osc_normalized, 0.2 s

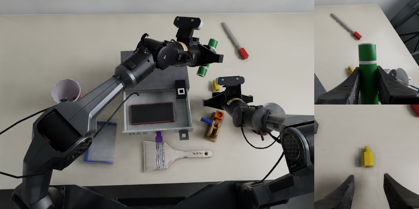R 341 -257 47, 64 4 -77, 6 -100 0, 44. L 383 -173 245, 36 -71 -61, -50 -70 51, 24. Camera -3 -2 848, 36 -3 -93, -3 -100 2

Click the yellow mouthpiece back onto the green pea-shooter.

[0.000, 0.002, 0.002, 0.000, 0.000, 0.000, 0.10, 0.000, 0.000, 0.000, 0.000, 0.000, 0.000, 0.75]
